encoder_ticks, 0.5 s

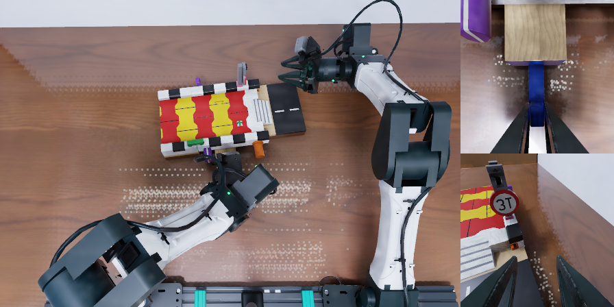R joints 2 144 110 -21 -66 -52, 550 -90 85, 23 91 -34, 97 -24 0, 40. L joints -51 98 47 -22 -22 -53, 259 50 23, 48 6 -88, 12 -99 0, 16. Camera 54 30 794, 35 2 -93, 0 -100 -2
2069,3683,3302,1806,1302,1455,40,1467,3161,2578,1797,1796,1443,16

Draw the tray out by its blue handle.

2069,3683,3302,1806,1302,1455,40,1388,3121,2546,1759,1761,1355,14
